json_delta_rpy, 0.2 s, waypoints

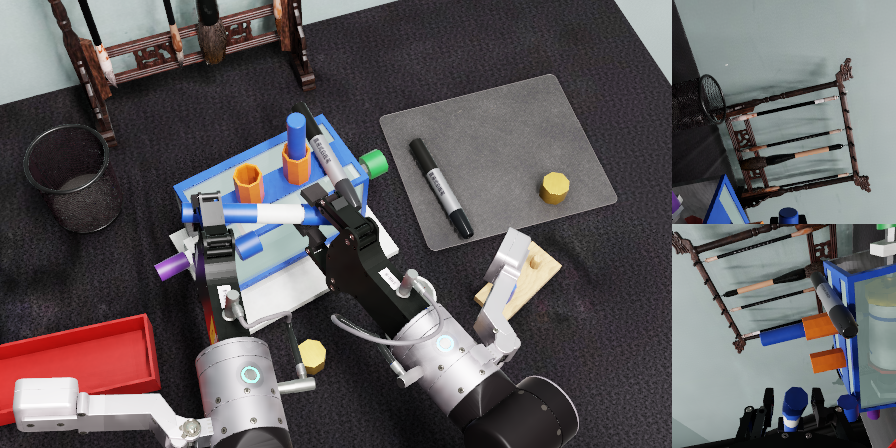R 475 -30 184, 93 37 1, -8 24 -97, 36. L 490 66 206, 99 -4 -11, 10 -24 97, 17. Camera 119 59 840, 46 -14 -88, -29 -96 0

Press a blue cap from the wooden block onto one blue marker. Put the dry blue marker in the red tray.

{"right": {"position": {"x": -18.3, "y": -14.9, "z": -2.6}, "rotation": {"roll": 0.2, "pitch": 0.0, "yaw": 0.2}, "grip": 0.53}, "left": {"rotation": {"roll": -0.3, "pitch": -0.1, "yaw": -0.1}, "grip": 0.00}}
